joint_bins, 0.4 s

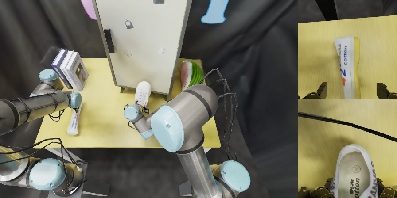R joints 131 -53 118 -178 -116 48, 445 30 82, 55 -10 -83, 20 98 2, 77. L joints 83 -83 132 -133 -90 -2, 392 469 134, -10 2 -99, 9 100 1, 87. Camera -97 -23 1053, 54 0 -84, 1 -100 1

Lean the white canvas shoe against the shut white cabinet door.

128 128 128 127 127 128 106 128 128 128 128 128 128 255
